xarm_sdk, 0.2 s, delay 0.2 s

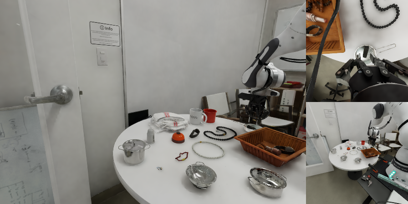R 506 -415 64, 0 2 -100, 89 -46 -1, 38. Camera 430 639 403, 61 -75 -25, -78 -63 1
arm.set_servo_cartesian([506.0, -415.4, 64.4, -179.5, -0.7, 62.3])
arm.set_gripper_position(378)

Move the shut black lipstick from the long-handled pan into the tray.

arm.set_servo_cartesian([510.2, -420.6, 35.2, -180.0, -0.1, 64.7])
arm.set_gripper_position(382)
